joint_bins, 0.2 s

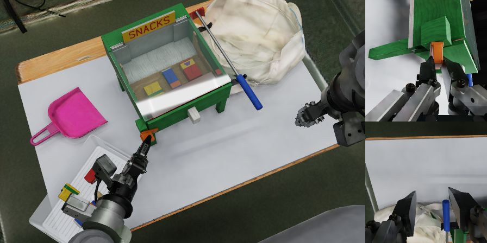R joints 120 51 -165 135 -31 36 -17, 304 -307 243, 18 2 -98, -11 99 0, 41. L joints 4 -33 78 -124 -126 -38 -7, 420 10 140, 72 -60 -34, 2 -47 88, 10. Camera 107 48 979, 36 -14 -92, -37 -93 0

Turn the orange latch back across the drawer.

127 131 127 128 127 126 131 121 158 129 109 141 114 132 170 12
